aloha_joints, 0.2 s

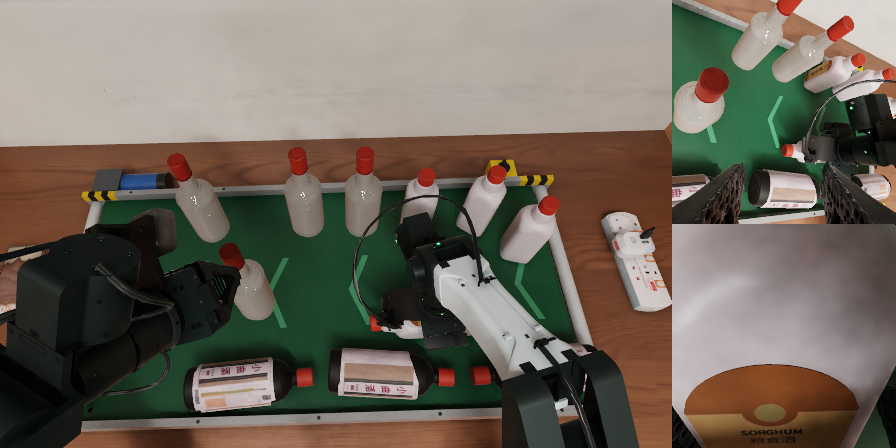R joints 15 103 69 -58 12 -78, 308 -205 72, 2 -21 -98, 100 6 1, 90. L joints -29 68 92 -67 2 -43, 261 104 378, 65 -36 -67, 5 -86 51, 44. Camera 78 -37 843, 48 1 -88, -1 -100 -2
[-0.511, 1.179, 1.613, -1.166, 0.027, -0.758, 0.46, 0.268, 1.794, 1.209, -1.019, 0.205, -1.369, 0.95]

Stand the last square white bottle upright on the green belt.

[-0.511, 1.179, 1.613, -1.166, 0.027, -0.758, 0.46, 0.251, 1.792, 1.180, -1.003, 0.205, -1.369, 0.95]
